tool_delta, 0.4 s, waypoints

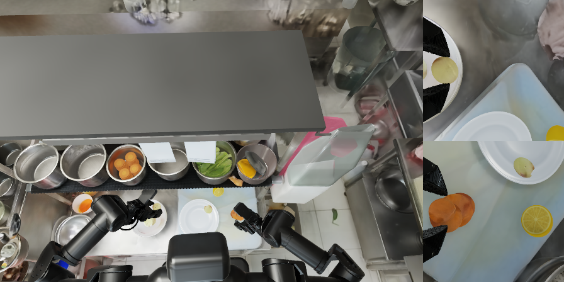R 146 1370 263, -26 90 36, 68 -9 73, 45. L -264 1316 299, 26 91 31, 77 0 -64, 41. Camera 1411, 0 90 45, 100 0 0

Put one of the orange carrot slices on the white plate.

R500500500500500500491 L514594510504493489498
